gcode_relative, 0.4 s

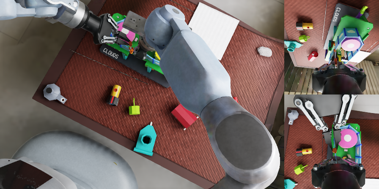R 522 -21 135, -1 25 -97, 100 5 0, 3. L 515 6 196, 16 -69 -71, 97 24 -1, 9. Camera 266 -169 1118, 13 7 -99, 45 -89 0

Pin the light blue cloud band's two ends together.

T1 G91 G1 X0.0 Y0.0 Z0.0 A0.0 B0.0 C0.0 S0.0
T2 G91 G1 X3.6 Y-0.7 Z-0.2 A0.0 B0.0 C0.0 S0.0
